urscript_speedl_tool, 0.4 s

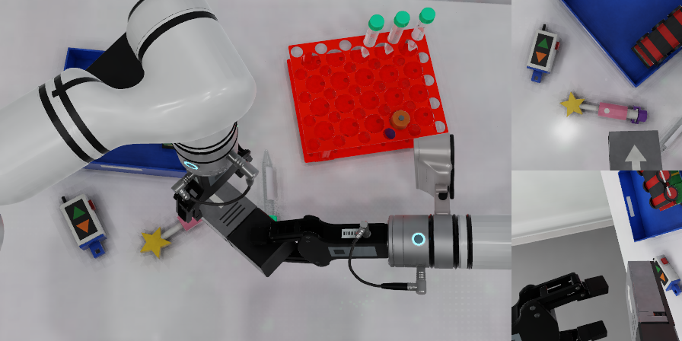R 12 735 120, -96 27 3, 25 93 -25, 31. L -45 707 175, 0 100 -3, 69 2 72, 62. Camera 932, 0 96 27, 100 0 0

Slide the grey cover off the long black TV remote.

speedl(in_tool([0.001, 0.000, 0.000, 0.00, 0.00, 0.00]), a=5) # right
rq_move(255) # right
speedl(in_tool([-0.002, -0.003, 0.096, -0.04, 0.00, 0.01]), a=5) # left
rq_move(1) # left
